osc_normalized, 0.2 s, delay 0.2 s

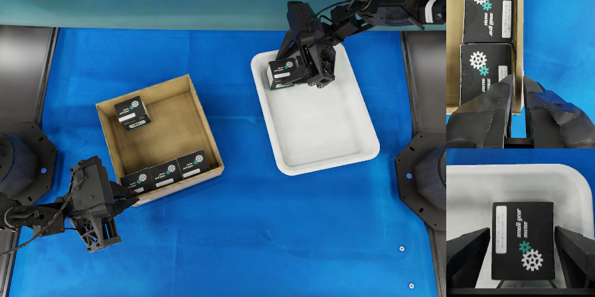R 236 -126 51, -14 59 -79, 98 21 -1, 53. L -61 175 78, 24 -61 -76, -94 -35 -2, 6. Camera -137 -4 687, 28 1 -96, 3 -100 -1

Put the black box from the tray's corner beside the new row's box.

[0.001, 0.001, -0.003, 0.002, 0.002, 0.007, -0.37, 0.000, 0.000, 0.000, 0.000, 0.000, 0.000, 0.95]
